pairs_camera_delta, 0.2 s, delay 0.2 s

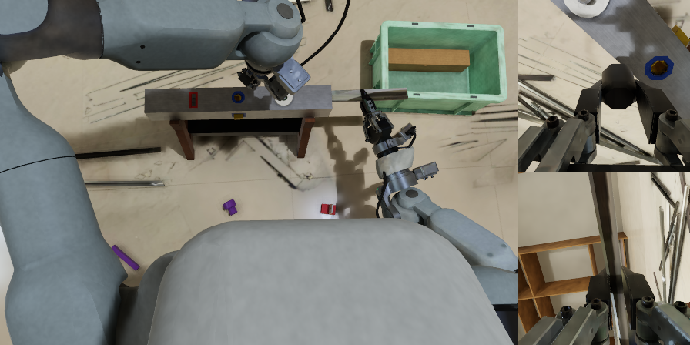R 247 -187 965, -34 -93 16, -8 20 98, 11. L -8 -209 902, -8 -1 100, -71 70 -6, 27. Camera 1196, 0 -16 -99

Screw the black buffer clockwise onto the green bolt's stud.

R: position x=+0 y=+0 z=+0 rotation rx=+0.0 ry=+0.0 rz=+0.0 grip=-11 | L: position x=+47 y=+7 z=-4 rotation rx=-2.1 ry=-2.1 rz=-0.9 grip=-27
